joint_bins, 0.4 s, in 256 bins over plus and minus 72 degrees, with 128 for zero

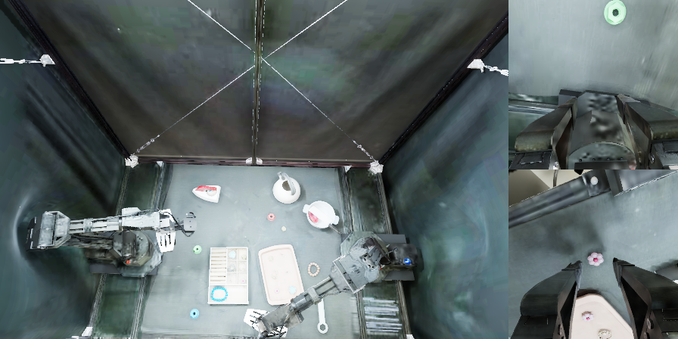R joints 30 32 -7 -1 63 -40, -244 -53 31, -1 3 -100, 31 95 2, 30. L joints 12 -35 50 0 75 -2, 35 318 131, 0 0 -100, -98 -22 0, 39. Camera -221 12 1251, 44 -1 -90, 2 -100 2

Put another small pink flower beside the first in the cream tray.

128 129 128 128 127 128 124 128 128 128 128 128 128 165
